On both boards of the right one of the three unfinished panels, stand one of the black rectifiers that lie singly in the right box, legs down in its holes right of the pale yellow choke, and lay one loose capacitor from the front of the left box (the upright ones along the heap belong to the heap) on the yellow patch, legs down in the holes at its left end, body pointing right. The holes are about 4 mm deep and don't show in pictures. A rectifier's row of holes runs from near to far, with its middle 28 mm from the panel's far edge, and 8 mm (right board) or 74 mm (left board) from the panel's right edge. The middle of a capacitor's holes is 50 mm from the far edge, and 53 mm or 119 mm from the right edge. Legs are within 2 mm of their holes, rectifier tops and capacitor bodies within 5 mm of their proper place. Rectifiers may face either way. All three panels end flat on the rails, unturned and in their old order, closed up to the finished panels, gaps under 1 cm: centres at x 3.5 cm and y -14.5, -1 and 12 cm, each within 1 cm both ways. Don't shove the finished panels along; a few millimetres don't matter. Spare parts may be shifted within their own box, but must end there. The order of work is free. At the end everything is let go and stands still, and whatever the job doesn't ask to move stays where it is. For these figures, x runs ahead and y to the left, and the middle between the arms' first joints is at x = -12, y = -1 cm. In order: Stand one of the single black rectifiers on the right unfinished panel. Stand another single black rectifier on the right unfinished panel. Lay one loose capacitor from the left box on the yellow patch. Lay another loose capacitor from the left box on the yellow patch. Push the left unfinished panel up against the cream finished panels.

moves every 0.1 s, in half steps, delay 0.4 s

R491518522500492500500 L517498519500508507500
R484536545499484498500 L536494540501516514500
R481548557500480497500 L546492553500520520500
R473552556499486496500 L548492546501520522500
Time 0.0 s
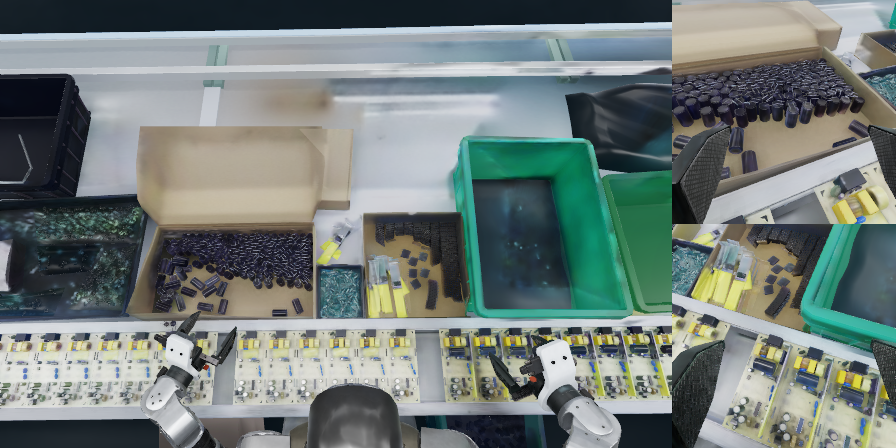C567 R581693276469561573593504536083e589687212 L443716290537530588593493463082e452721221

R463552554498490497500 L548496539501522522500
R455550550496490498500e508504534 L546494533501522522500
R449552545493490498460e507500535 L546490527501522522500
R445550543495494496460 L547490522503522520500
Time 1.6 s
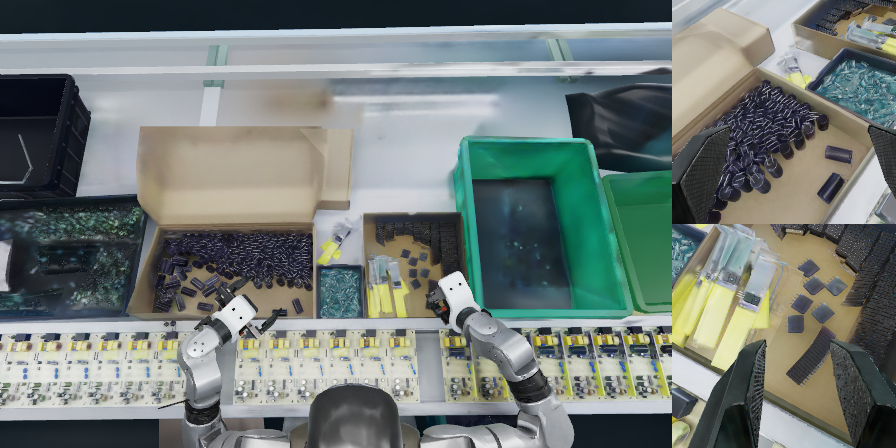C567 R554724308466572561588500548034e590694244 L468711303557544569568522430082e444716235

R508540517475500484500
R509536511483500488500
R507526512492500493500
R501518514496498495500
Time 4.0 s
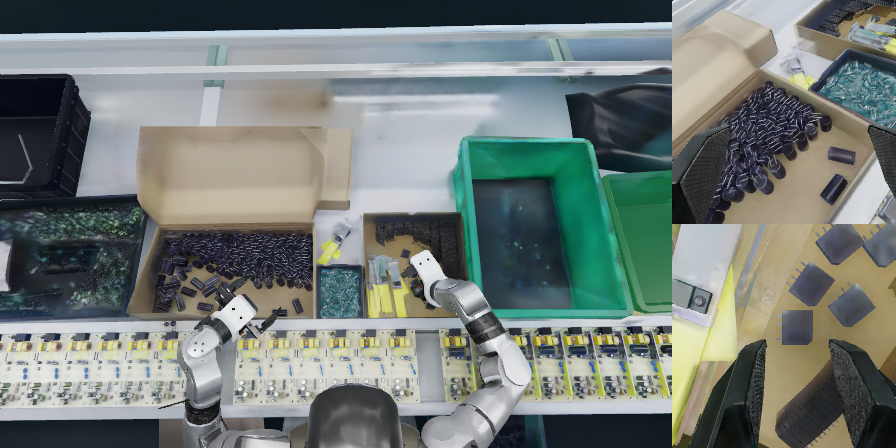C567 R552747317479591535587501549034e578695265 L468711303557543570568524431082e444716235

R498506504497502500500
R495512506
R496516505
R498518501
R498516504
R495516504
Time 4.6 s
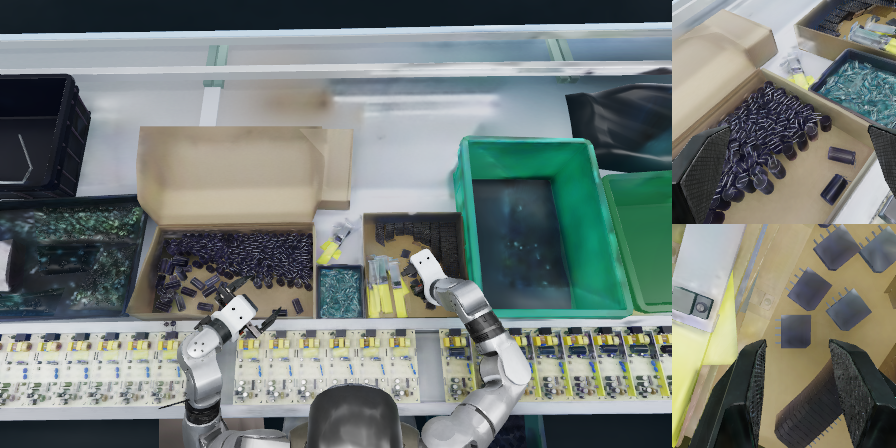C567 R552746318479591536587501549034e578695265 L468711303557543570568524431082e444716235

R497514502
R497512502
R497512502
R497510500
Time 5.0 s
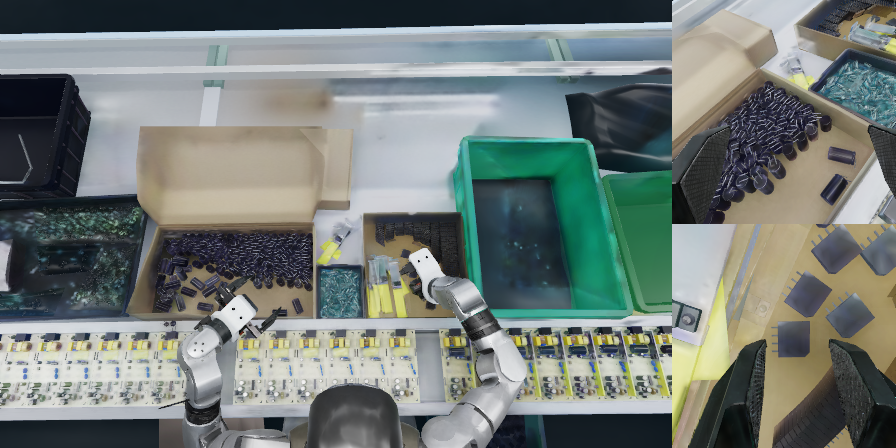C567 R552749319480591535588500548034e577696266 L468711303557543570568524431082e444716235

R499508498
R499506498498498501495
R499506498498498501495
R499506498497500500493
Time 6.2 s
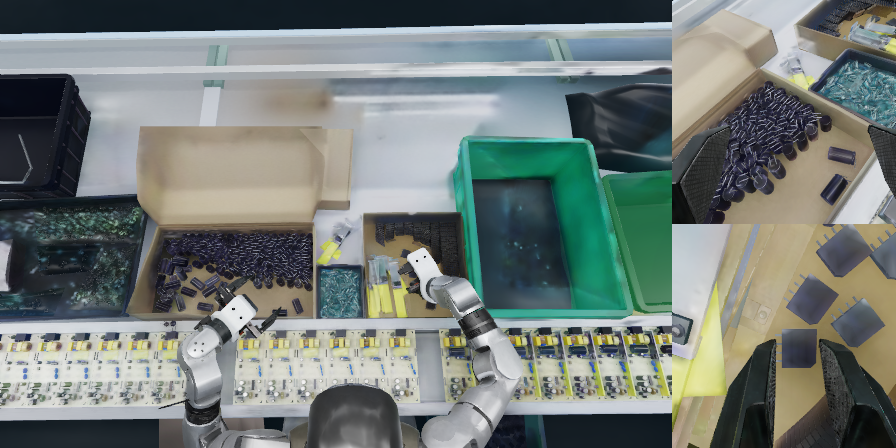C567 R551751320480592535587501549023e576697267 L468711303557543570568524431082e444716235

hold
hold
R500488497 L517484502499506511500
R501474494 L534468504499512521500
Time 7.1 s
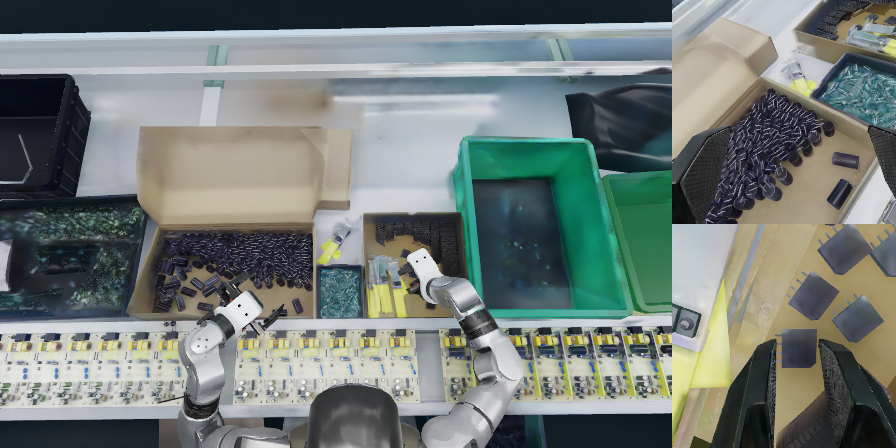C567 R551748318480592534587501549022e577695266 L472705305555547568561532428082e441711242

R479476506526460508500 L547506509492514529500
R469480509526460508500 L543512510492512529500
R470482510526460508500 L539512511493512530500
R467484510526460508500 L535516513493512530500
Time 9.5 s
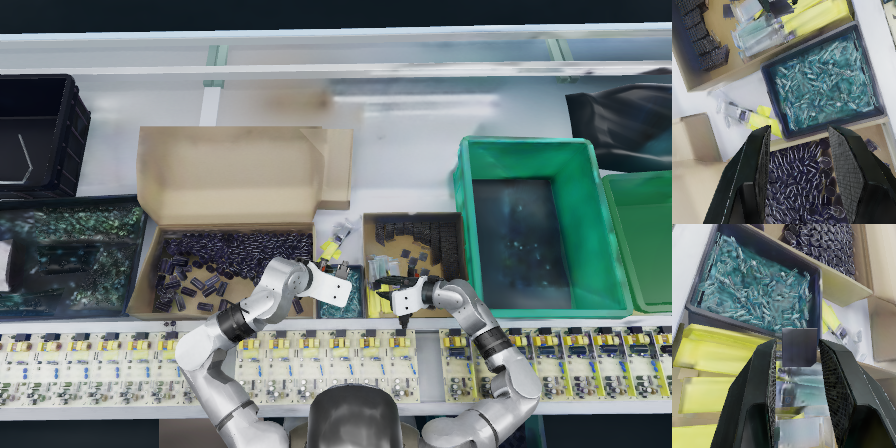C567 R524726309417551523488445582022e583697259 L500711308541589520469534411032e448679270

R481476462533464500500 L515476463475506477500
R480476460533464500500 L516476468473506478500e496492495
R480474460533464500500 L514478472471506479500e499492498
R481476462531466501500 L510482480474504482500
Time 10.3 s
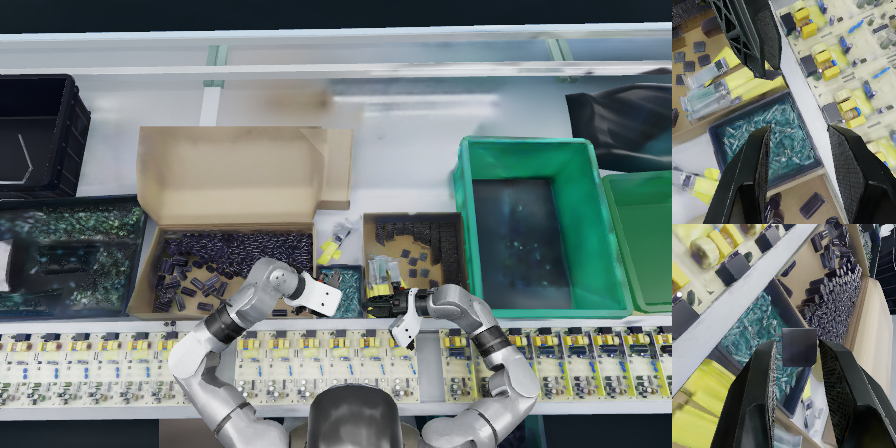C567 R517720295412548501458421543022e582697259 L504709294562577486463513408032e445682267

R495490491511490501500 L510496500494502495500e504488505
R496490488511490501500 L512498499492502493500e504488505
R497494487510490500500 L510498500492500493500
R495492486510490500500 L510498500492498493500
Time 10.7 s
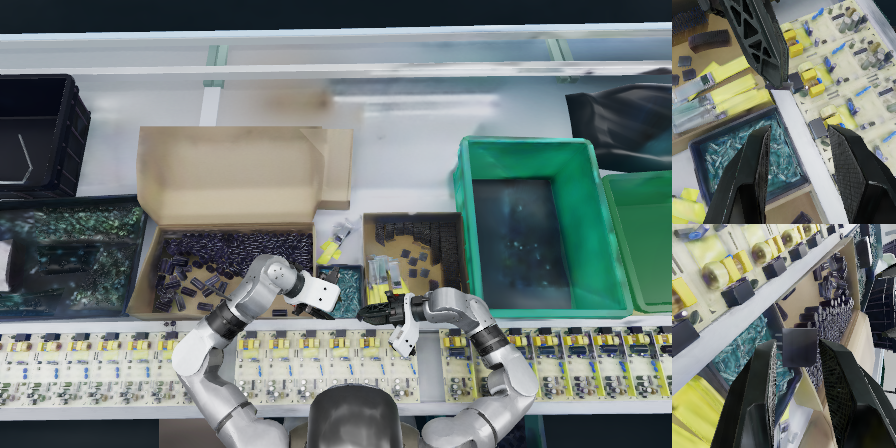C567 R516719292412547496454417531022e582698260 L505709293565573478462506408032e446683268

R495492486510490500500 L511496501495500494500
R495492491507492500500 L508496501496500495500
R498494497504496502500 L505494504
R500496500 L502492503
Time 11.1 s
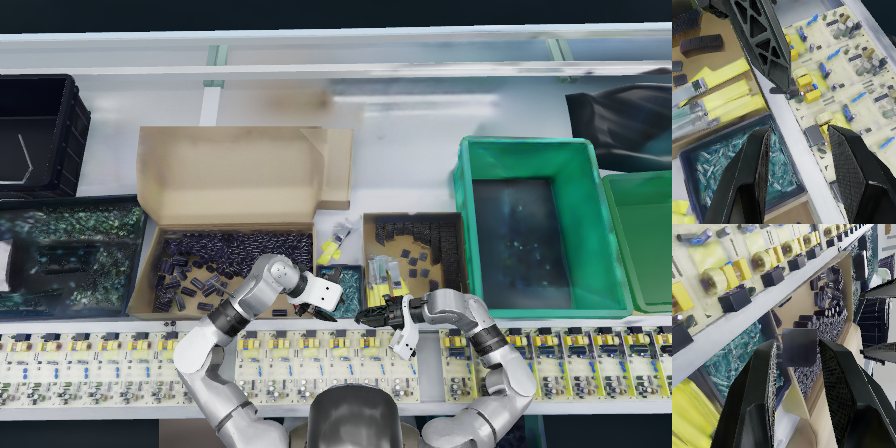C567 R515718289412548493452415522022e581698260 L506710292566571474461502408032e446682269

L504490505
R501496502 L504490505
L504490505
L504490502
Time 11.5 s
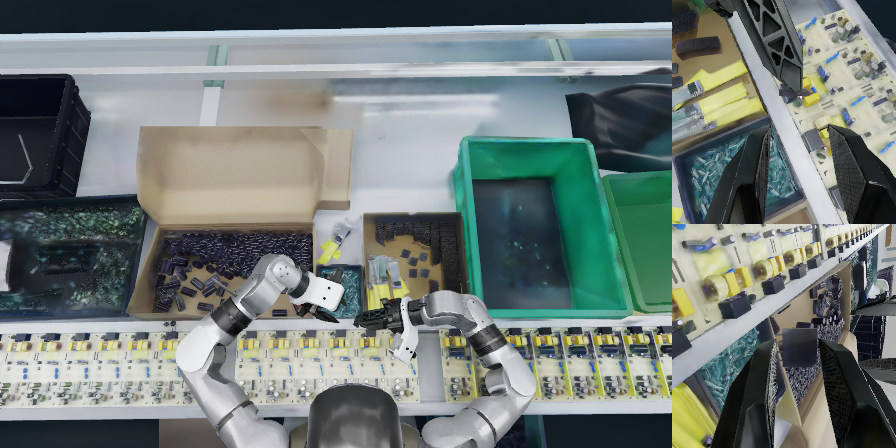C567 R514717288413548492451415517022e581698260 L507711292566570472461501408032e447683269

L503492500
L501494502
L501496502
hold
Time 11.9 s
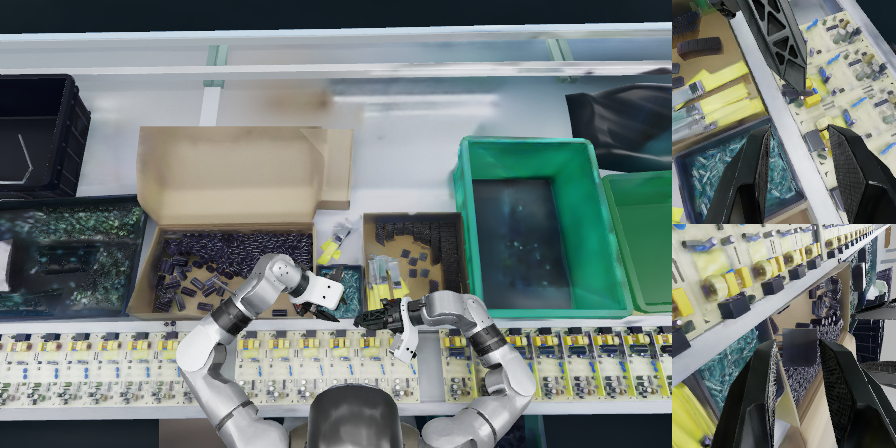C567 R514717288413548492451414517022e581698260 L507711292567569472461500408032e447683269

hold
hold
hold
L512510496
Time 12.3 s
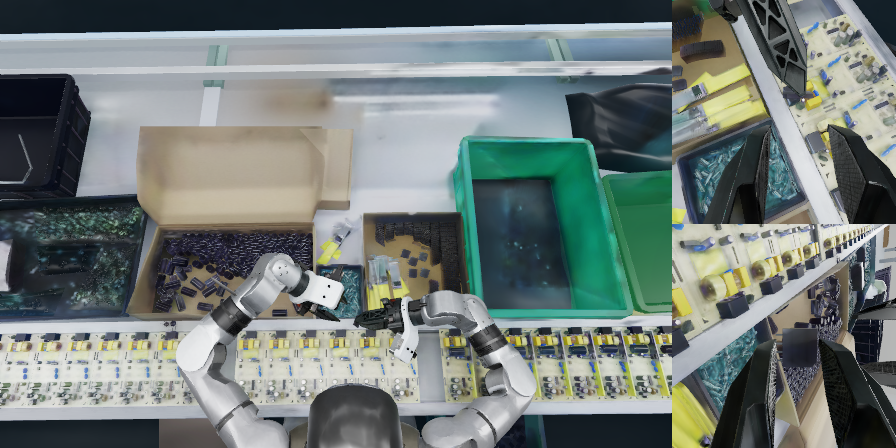C567 R514717288412548492452414517022e581698260 L507710292567569473461501408032e447683269

L522520493
L525524490
L520528490
L514524492
L511524491
L508522494
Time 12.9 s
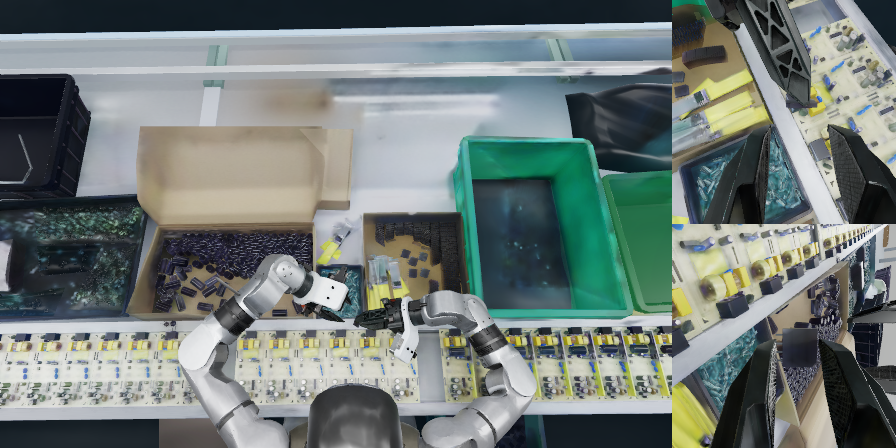C567 R514717288412548492452414518022e581698260 L511711291568568473461502408032e448683270

L508520494
L508518497
L508520494
L505518496
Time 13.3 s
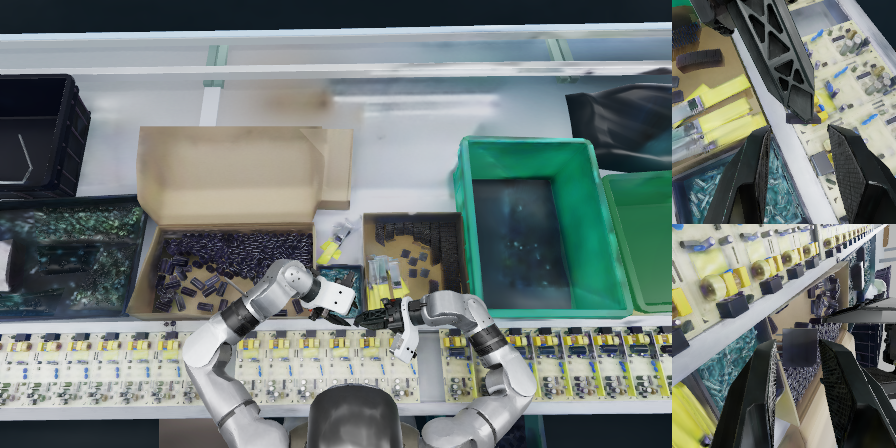C567 R514717288412548492452414518022e581698260 L513714290568568473461502408032e449685271

L500514497498500504491
L497510500498500504491
L496510501498500504482
L496508501500500503484
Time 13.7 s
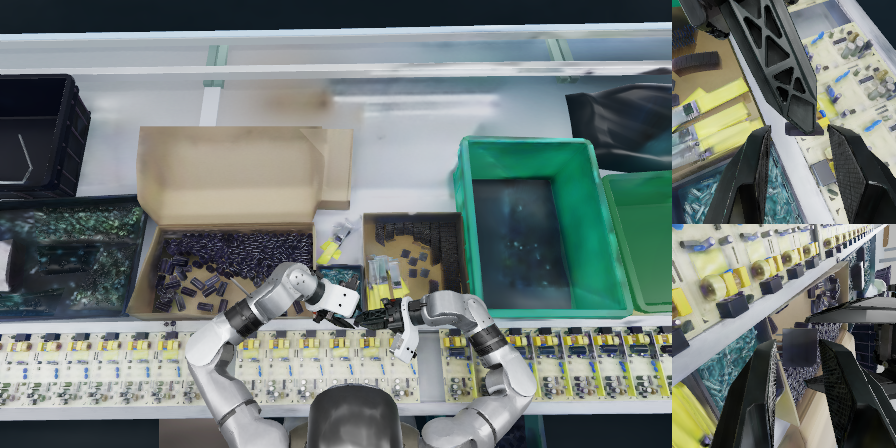C567 R514717288412548492452414518022e581698260 L515715289568567472461502408032e450686271

L496508501500500503486
L496508501500500503491
L496506501500500503491
L497506500500498503491
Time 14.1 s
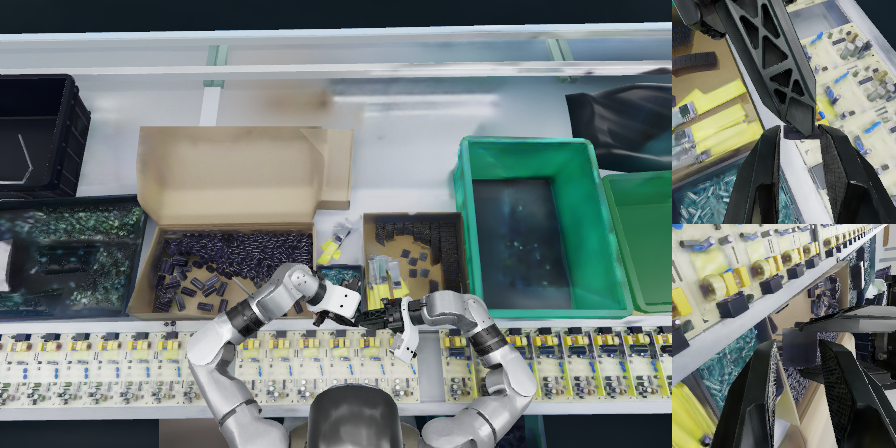C567 R514717288412548492452414518022e581698260 L515716289568567472461501408021e450686271

L497506500
L496506501
L496504501
L496504501
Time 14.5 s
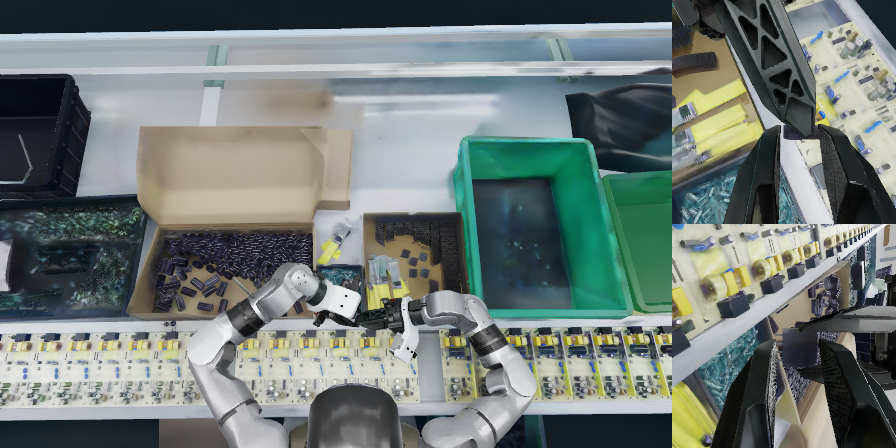C567 R514717288412548492452414518022e581698260 L515716289568568471460501408021e450686271

L496502501
L497502502
L497502502
R498498501500500500514 L496502501
R498498501500500500509 L497502500
hold
L506490498
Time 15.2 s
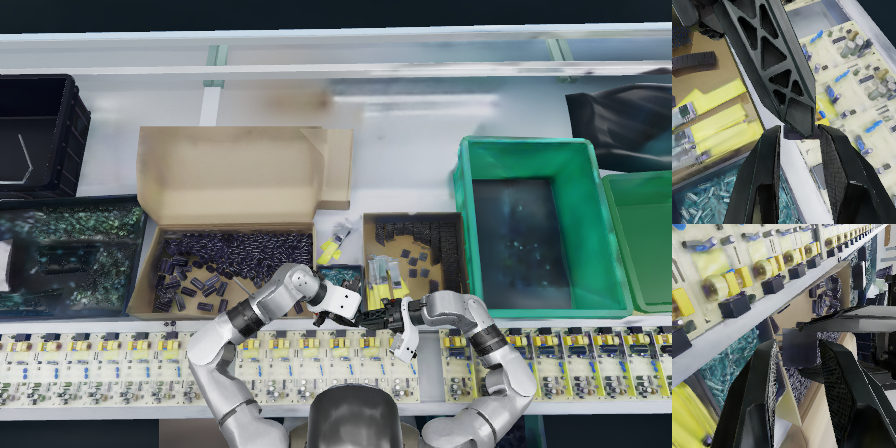C567 R514717288413548492451414518022e581698260 L515716289568568472460502408021e450686271

L506492498
L504492499
R510496500 L504494499
R520490500 L504494499
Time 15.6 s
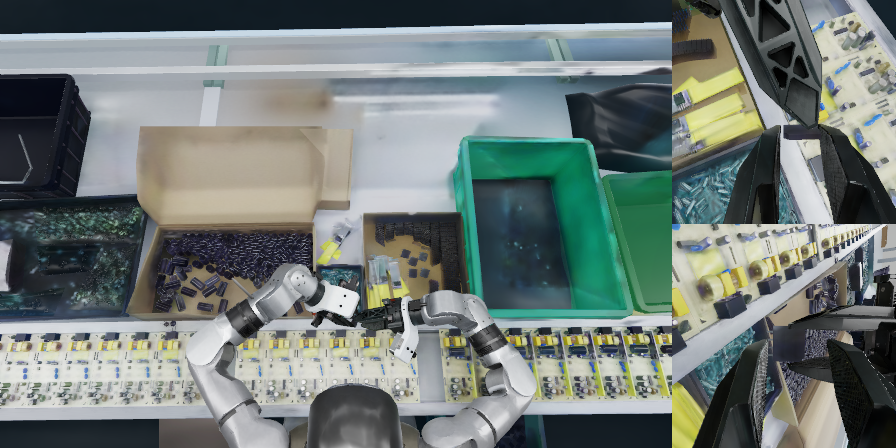C567 R514716288412547492452414518032e581698260 L514718289566569472462499407021e450686271

R534484502 L503496500
R541478504
R547480512495512509500
R549484518487526515500
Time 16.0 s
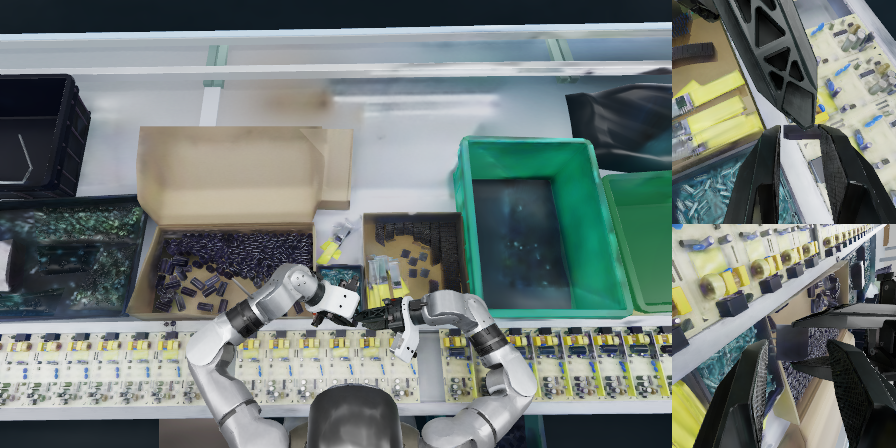C567 R516716288413548492451414518032e582697260 L514717289567569472461500408021e450686271

R546486530483536521500
R540482542483540521500
R534484554483542521500
R534488560483544518500
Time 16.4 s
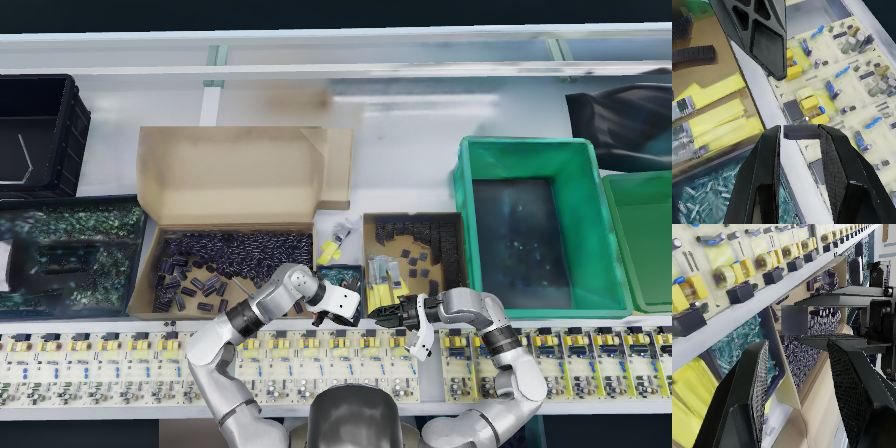C567 R522713289412546494454414522032e584694258 L515717289567569472461501408021e450686271

R529490564483544518500
R526494563482544516500
R523496563482546516500
R522500561482546516500
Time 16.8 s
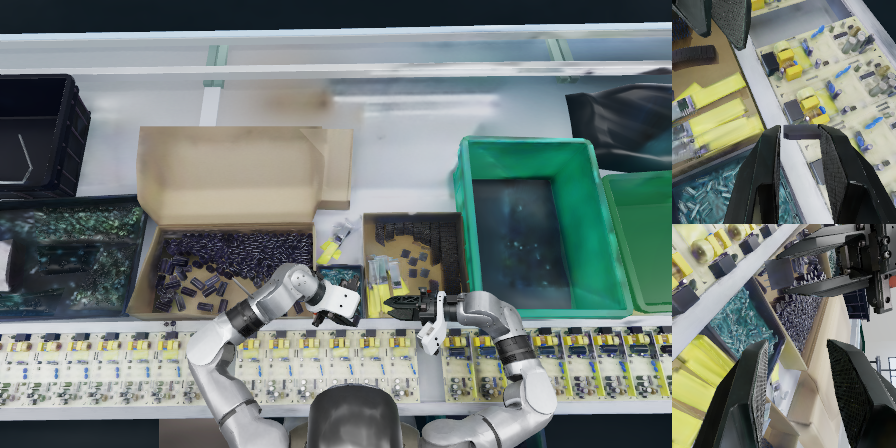C567 R529711298407535513473413541032e587694253 L515717289567569472461501408021e450686271

R517502558482544516500e500516487
R514504555482544516500e499518488
R513504546485540514500 L505494471500490500490
R512506539487538510500 L509486443498480501490
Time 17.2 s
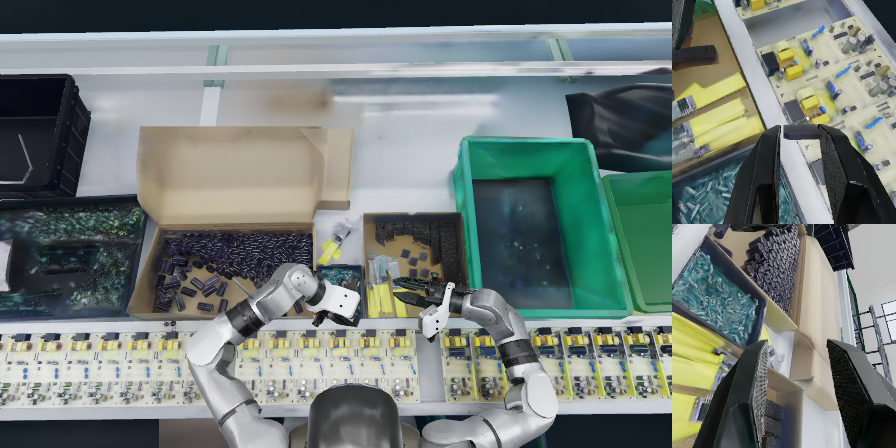C567 R532710307410530531491416553032e587695252 L515717289567569472461501408021e450686271

R509506531489532509500 L508484425497476502490
R510512530487534510500 L522492427497472510490
R513514533489540511500 L533500432499468518490
R516520533485544514500 L544520456500470530490
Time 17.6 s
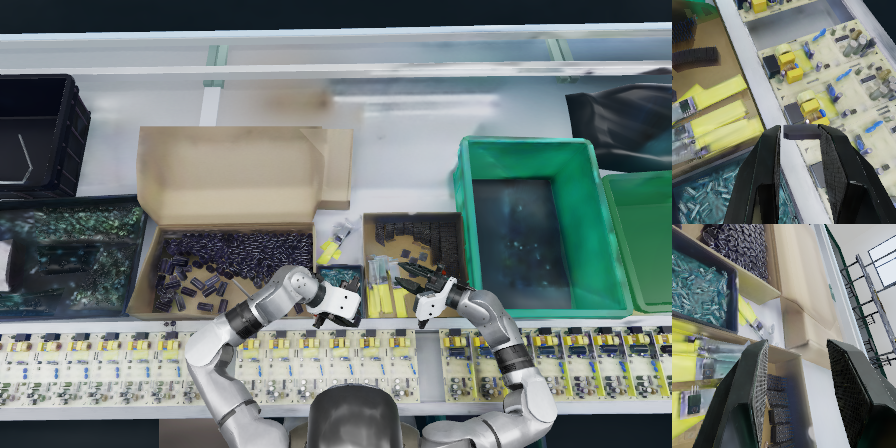C567 R535711316419526552514423562032e587697250 L515715286569568477466502406021e449685270

R516522531484544512500 L544540481501472537490
R520524525483544513500 L539556515503474540490
R521528521481544512500 L530566532504474545490
R525530519481544512500 L519564538505478546490
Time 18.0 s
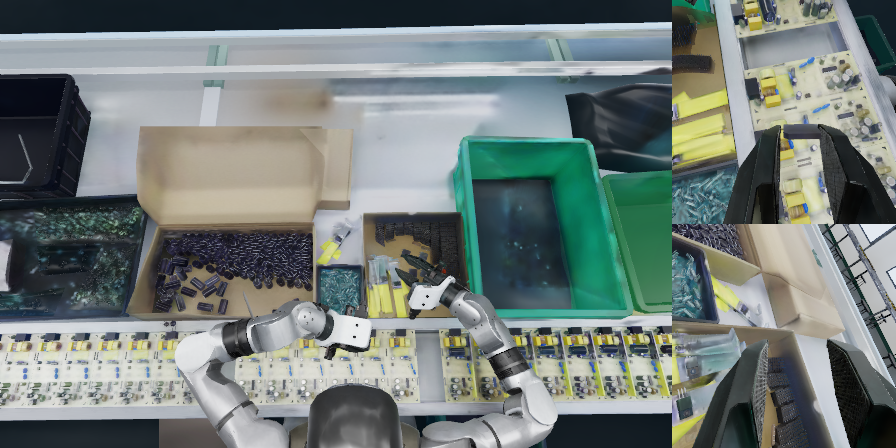C567 R536713322430525567534429562032e587698249 L523713275568573489482502402021e451683272

R526530518481542512500 L510558535505478546490
R528528514481542512500 L496550528506478544490
R533526513480542513500 L488544517506478544490e562462498
R535524509480542513500e482530503 L480544513500486530490e529478498
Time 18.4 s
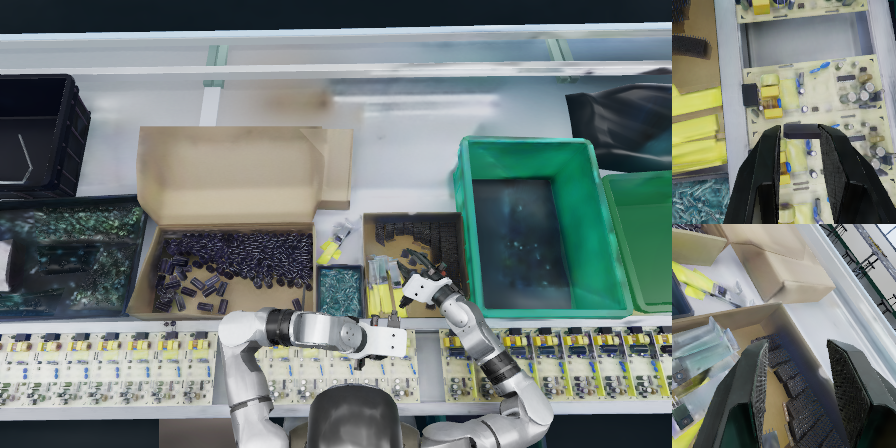C567 R539717326447528580555439558032e586700249 L532721277551586499492503400020e468680279

R536522510480542513500e479530506 L477548510494492515490
R538520506479540511500 L483536508494496505490
R544524504477540510500 L490518513
R540522502477540513500 L493508508
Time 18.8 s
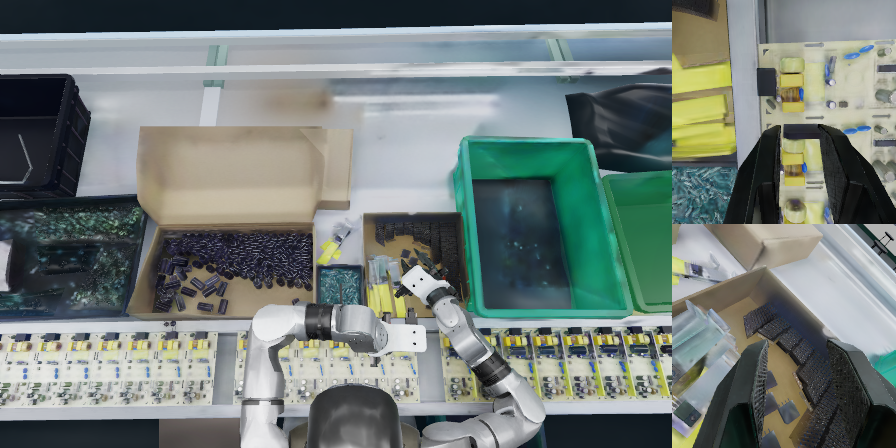C567 R543722328463535586571451551032e584703250 L532726280532594506500506400021e478677280

R538522501477540513500 L495506506
R539522498475538514500 L494506505
R539522495474538512500 L494506505
R535522493473536514500 L495504504e497490500
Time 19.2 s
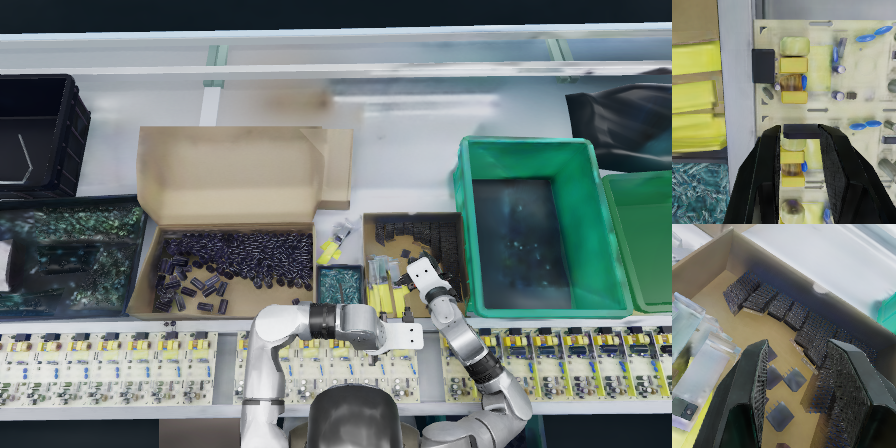C567 R549727329482546587587466536032e580708252 L531731281529596503503503400021e479677280

R533524490473536514500 L498502504e497488500
R527526486471536515500 L498502501
R521526484471536515500
R512524483470536513500
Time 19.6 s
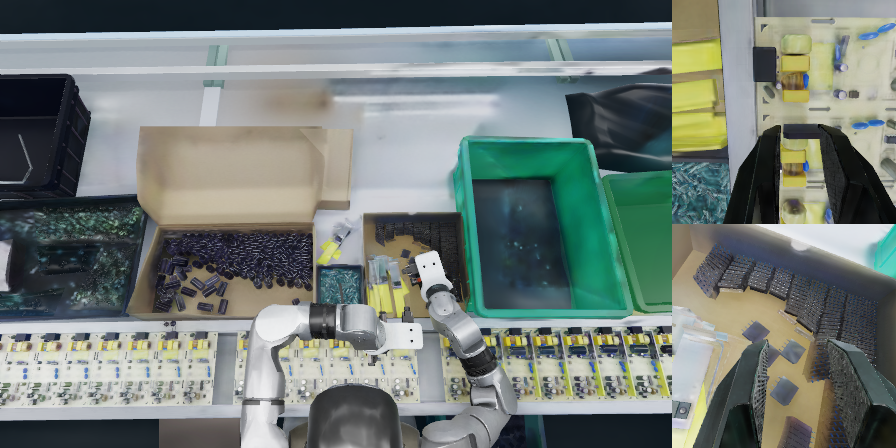C567 R554730329495558581596479521032e575711255 L530731281528596504503503400021e479677280

R507524482470534513500
R505518486479522506500
R506516488481518505500e485496514
R504512489481518502500e493492513
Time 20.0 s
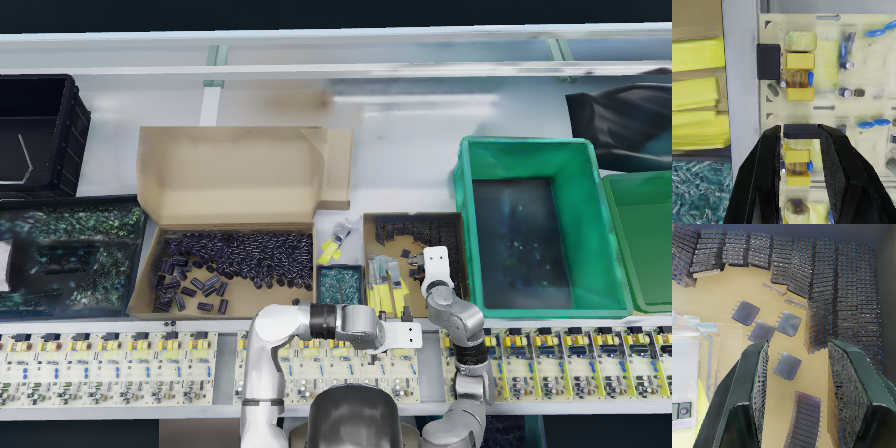C567 R557734327505571571600491502032e568713260 L530732281528596505503504400021e479676280

R490512490480518507500
R490510493486512505500
R492510493484514505500
R495508494481518505500e497486515
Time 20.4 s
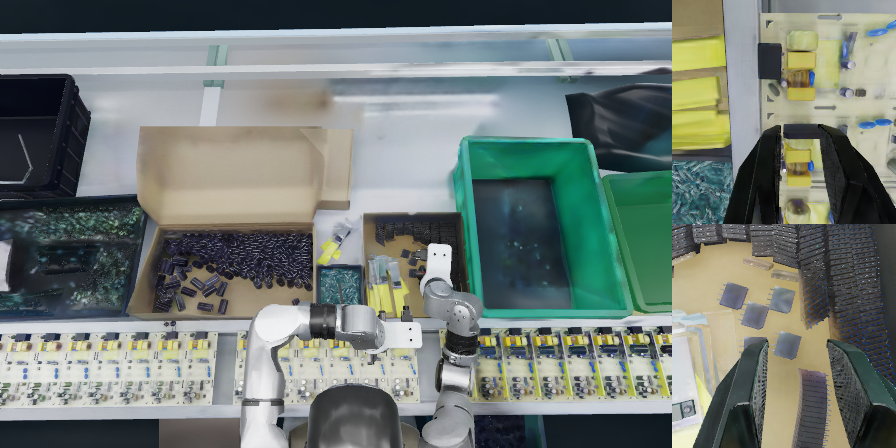C567 R558736325510580560599496489032e561714263 L530732282528596505503504400021e479676280

R491510495479518506500e503484513
R495508494487510503500
R492506499494502499500
hold
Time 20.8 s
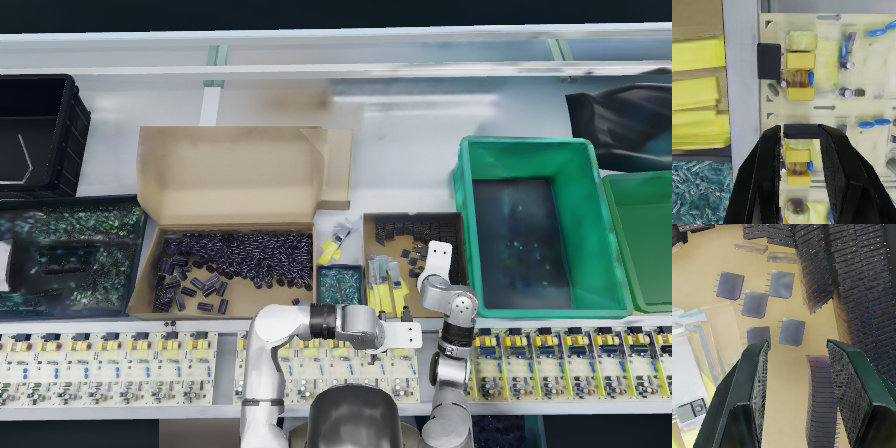C567 R557738324511585552598499480032e559713266 L530732281528596505503504400021e479676280

hold
R501498502501498494500
R501498502501498494500
hold
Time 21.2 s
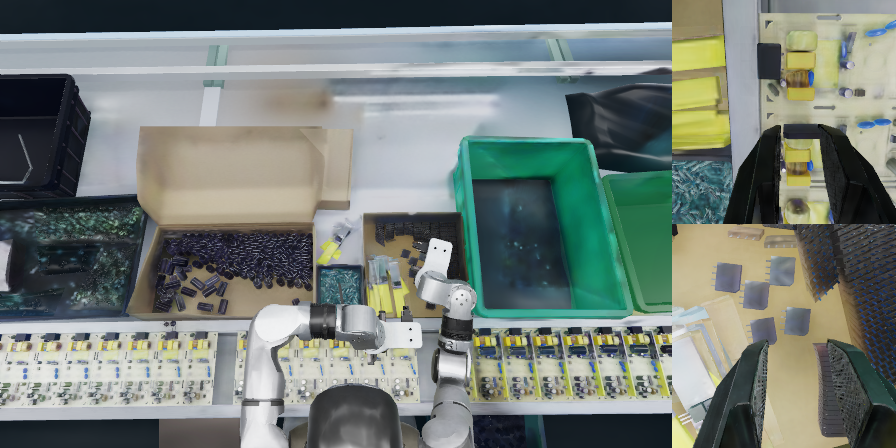C567 R556739323511589545596501474032e560711267 L530732281528596505503504400021e479676280

hold
hold
R502506503497504500500
R502514506496506501500
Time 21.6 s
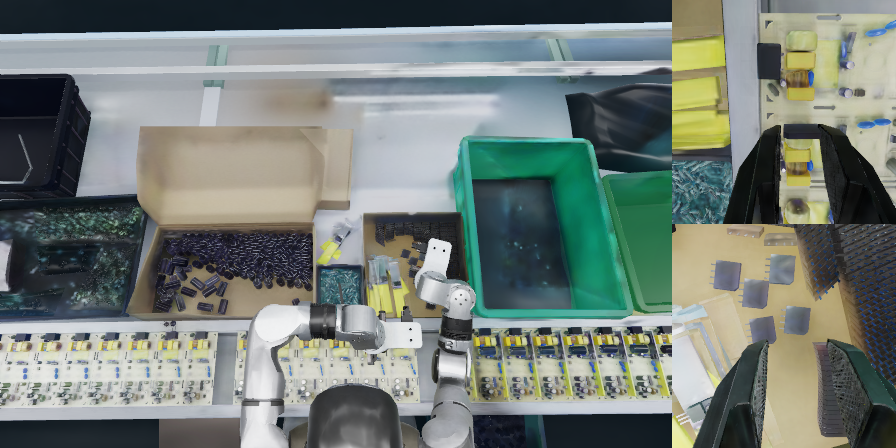C567 R556739323512589544597500474032e560711267 L530732281528596505503504400021e479676280

R502520506494506502500
R504520505494506502500
R504516505495506504500
R502516503495506504500
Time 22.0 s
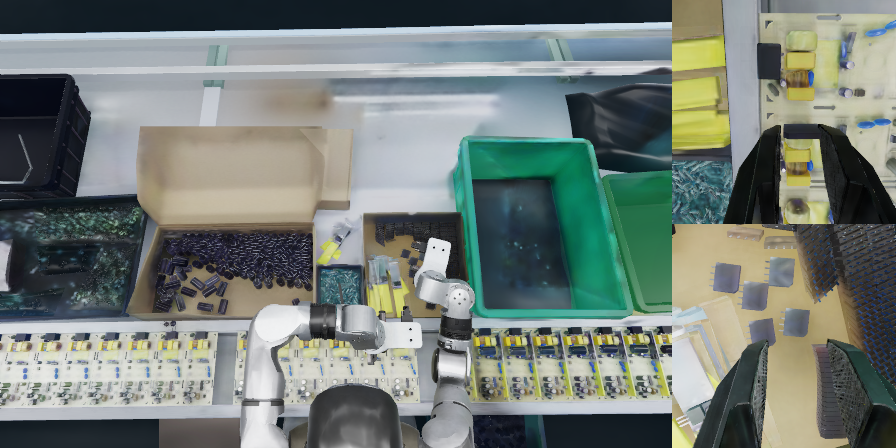C567 R556740324513589544596499473032e560711267 L530732281528596505503504400021e479676280

R502516503495504504500
R501514504496504501500e510492503
R501508502
R497506500
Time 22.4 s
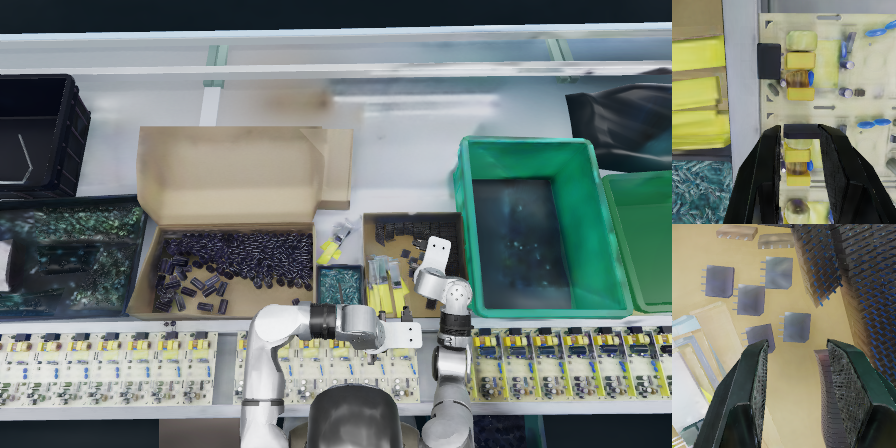C567 R557743325513590541595500470032e560710268 L530732281528596505503504400021e479676280

R490504500
R494502499
R496502498
R496502498
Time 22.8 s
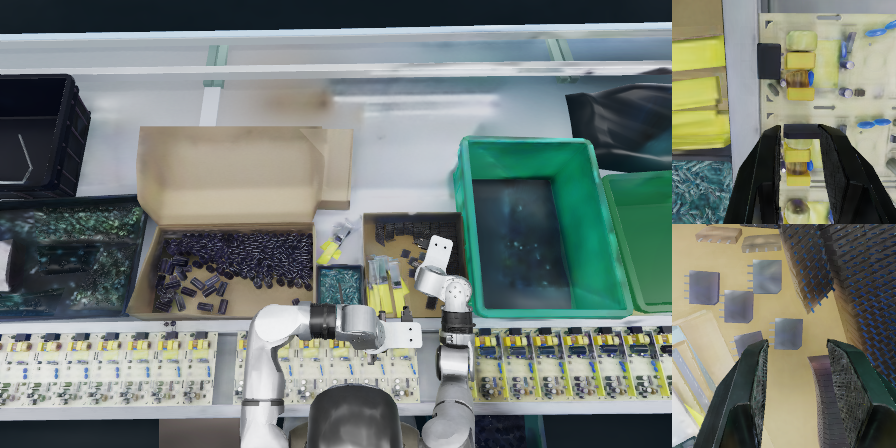C567 R558744325516591539595497468032e561709269 L530732281528596505503504400020e479676280

hold
hold
hold
L504502502
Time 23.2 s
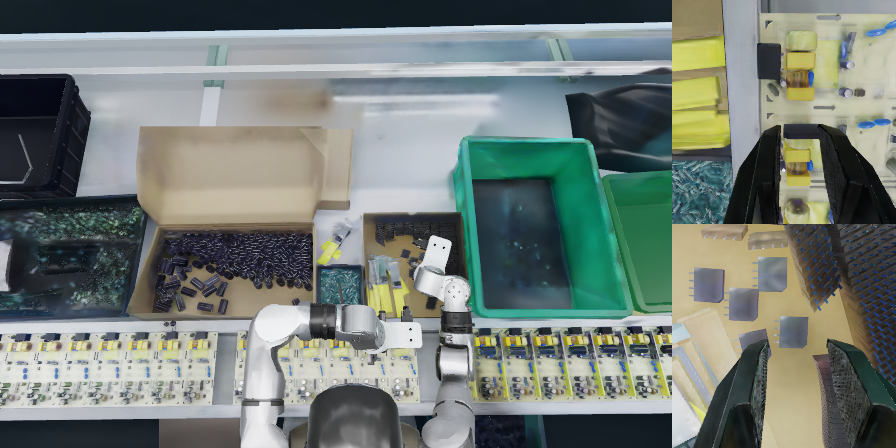C567 R557744325515591539595498468032e561709269 L530732281528596505503504400020e479676280

L508502501
L508504501
L504504502
L500508503
L498514504499500498490
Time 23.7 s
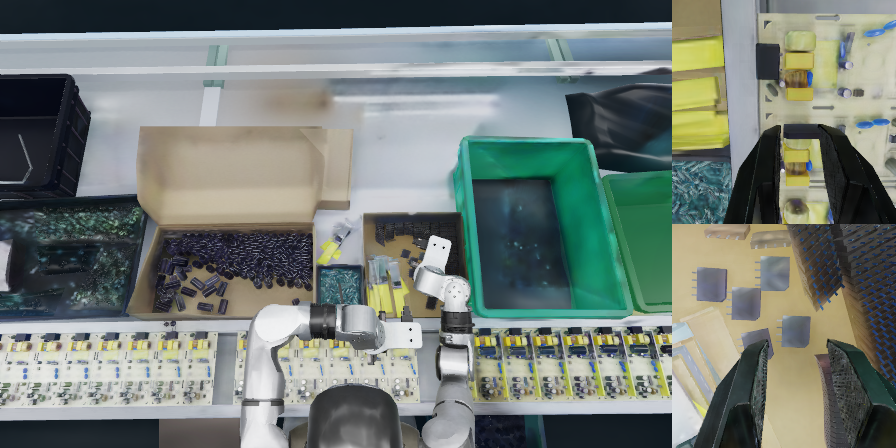C567 R557744325514591539595499468032e561709269 L530732281528596504503503400020e479676280

L498514504
L498512504
L498510504
L498508504
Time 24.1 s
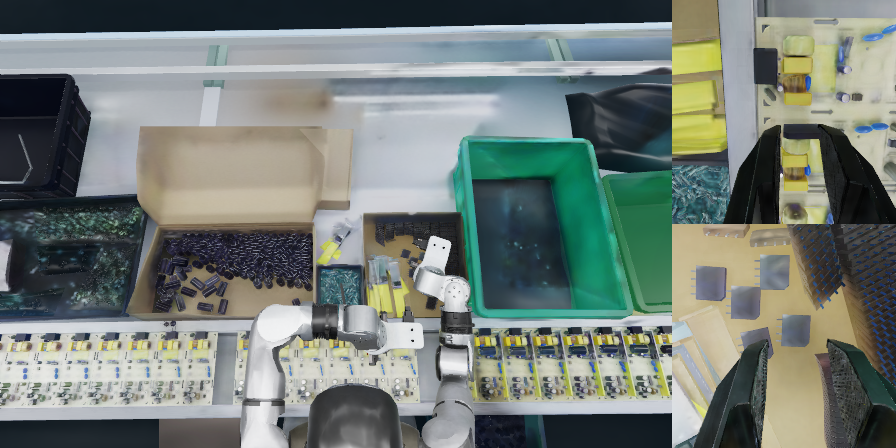C567 R557744325514591539595499468032e561709269 L531732281528596503503503400020e479677280

L498506504
L498506504500500500490
L498506504
L498506504
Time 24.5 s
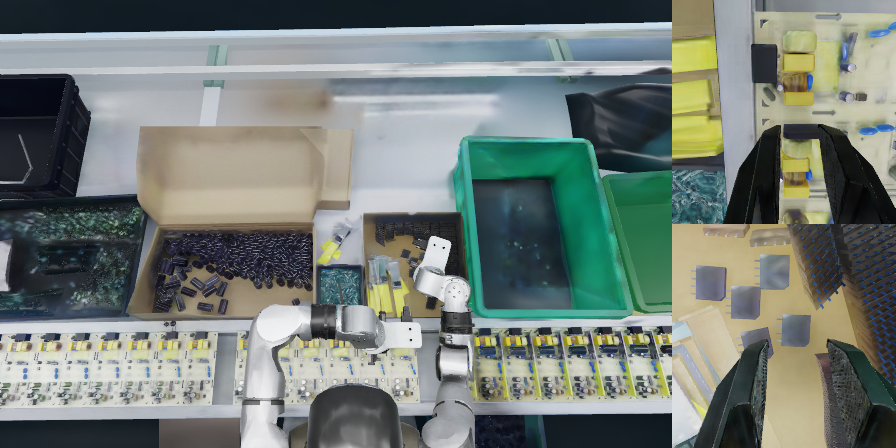C567 R557744325514591539595499468032e561709269 L530734281528596502503502400020e479678280

L500506503
L498508504
L498506504
L500506503
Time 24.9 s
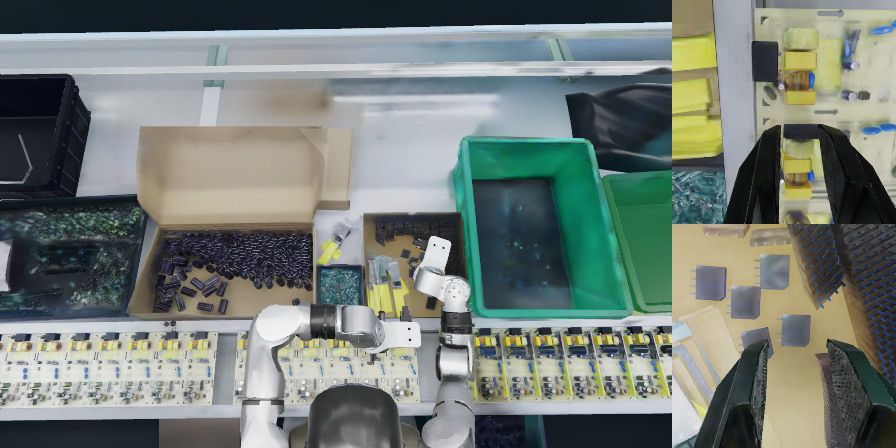C567 R557744325514591539595499468032e561709269 L530735281528596502503501400020e479678280

L498508501
L498510501
L498512501
L500510503
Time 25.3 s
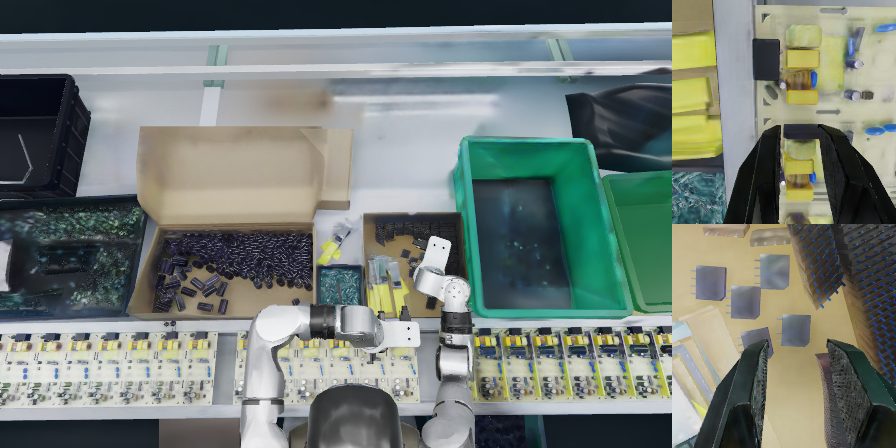C567 R557744325514591539595499468032e561709269 L530735282528596502503501400020e478679280

L500500500
hold
hold
hold
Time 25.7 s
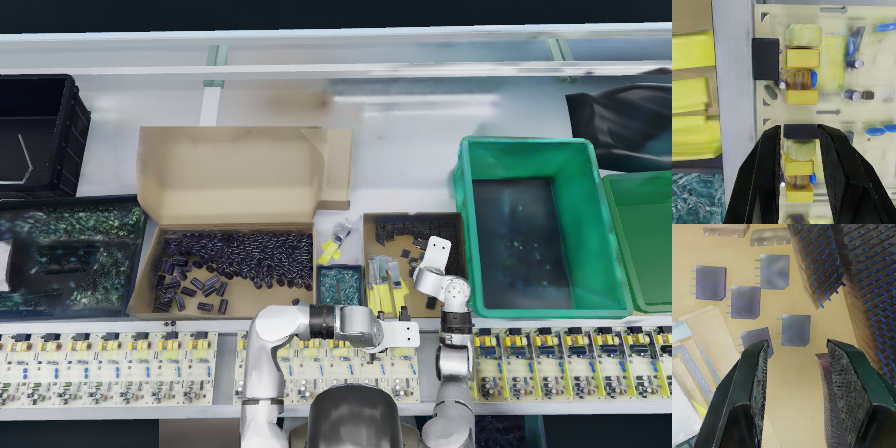C567 R557744325514591539595499468032e561709269 L530736282529596502503501400020e478679280

hold
hold
hold
L500498500
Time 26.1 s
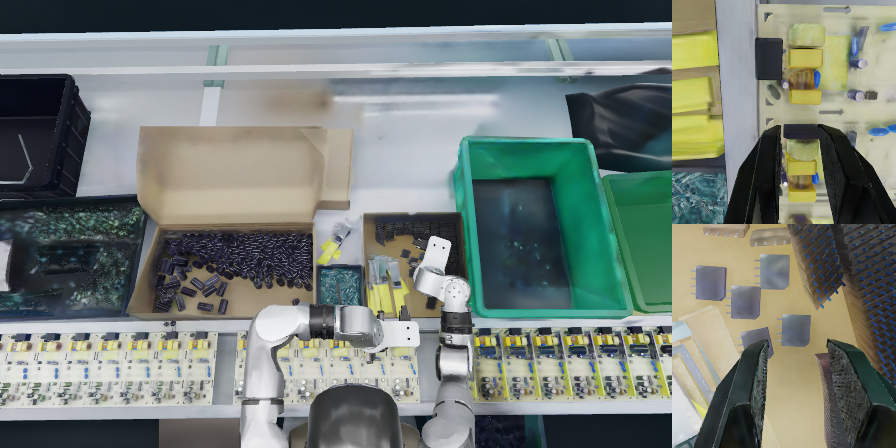C567 R557744325514591539595499468032e561709269 L530736282529596503503502400020e478679280

L500496500
L500496500
L502496499
L506496501
L511496501
L510498503
L505500504
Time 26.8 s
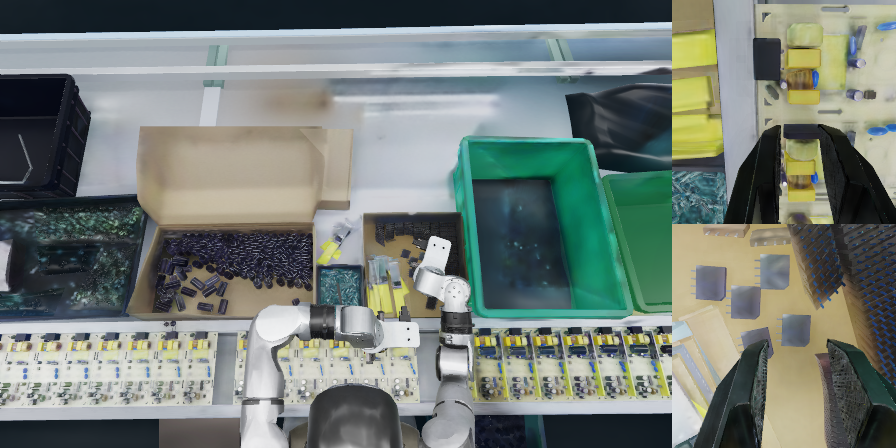C567 R557744325514591539595499468032e561709269 L530736282528596502503502400020e479679280

hold
L502502503
L501504502
L501506502
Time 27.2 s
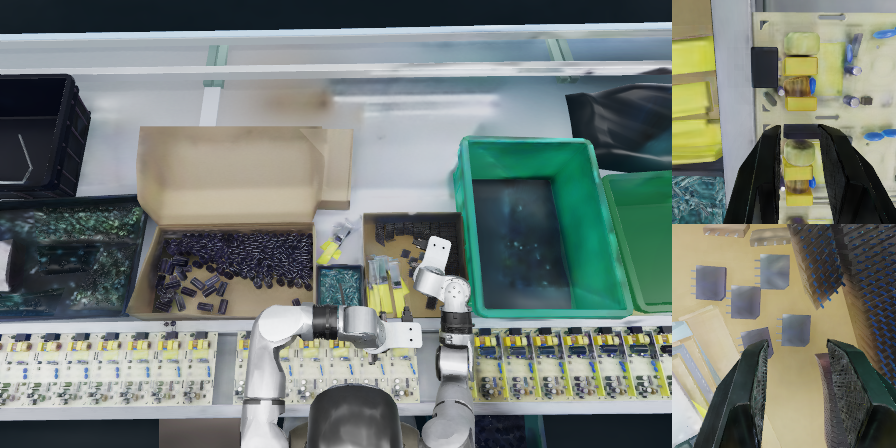C567 R557744325514591539595499468032e561709269 L531736281528596502503502400020e479679280

L501506502
L502508503
L502510503
L500500500
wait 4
L500496503
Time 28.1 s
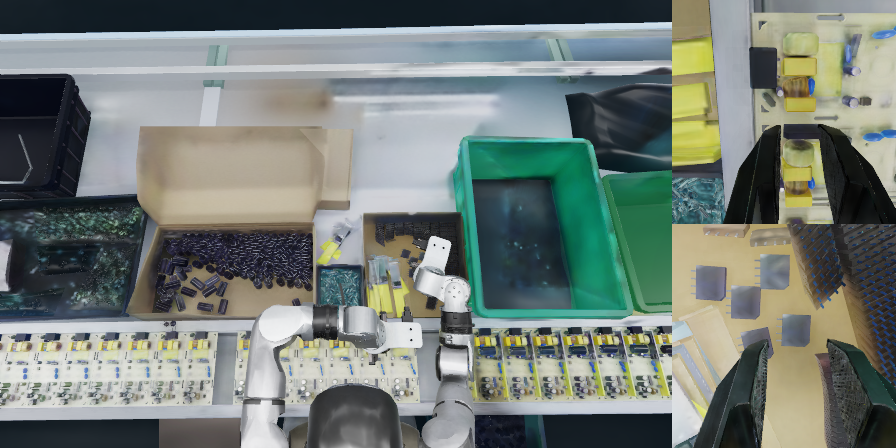C567 R557744325514591539595499468032e561709269 L531736281528596502503502400020e479679280

L501492502
L500490500
L500488500
L498488501
L498488504503500500490
